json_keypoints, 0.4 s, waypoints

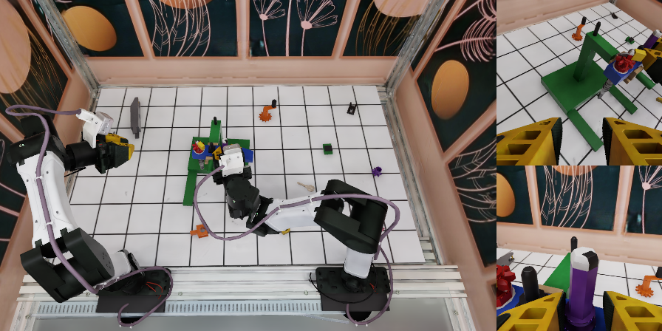R 309 45 216, 98 22 0, 22 -98 2, 28. L 281 290 283, 54 -70 -47, -68 -69 25, 28. Camera -167 -5 967, 49 -1 -87, -1 -100 1
{"right": {"points": [192.0, 18.8, 216.5, 304.0, 68.2, 215.9, 314.3, 21.6, 217.0]}, "left": {"points": [216.0, 373.6, 338.9, 264.4, 273.0, 288.7, 297.3, 306.4, 276.6]}}

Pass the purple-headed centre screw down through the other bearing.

{"right": {"points": [191.8, 19.6, 219.3, 303.5, 69.8, 221.2, 314.3, 21.8, 221.3]}, "left": {"points": [216.1, 373.5, 338.9, 264.1, 272.5, 288.8, 297.6, 306.5, 276.7]}}
